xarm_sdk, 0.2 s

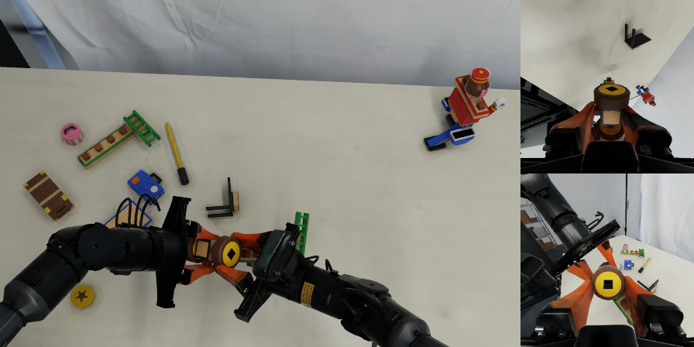R 233 15 223, 39 87 -31, 89 -44 -12, 51. L 244 56 200, 25 -62 -75, 92 -10 39, 42. Camera -17 -42 989, 46 2 -89, 4 -100 0
right.set_servo_cartesian([233.4, 15.3, 223.0, -159.4, -70.4, 44.1])
right.set_gripper_position(432)
left.set_servo_cartesian([243.8, 56.0, 200.3, 152.4, 32.7, 68.2])
left.set_gripper_position(361)

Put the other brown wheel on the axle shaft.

right.set_servo_cartesian([233.4, 18.1, 220.9, -159.0, -70.5, 44.0])
right.set_gripper_position(87)
left.set_servo_cartesian([243.7, 56.2, 200.5, 152.4, 32.7, 68.2])
left.set_gripper_position(0)
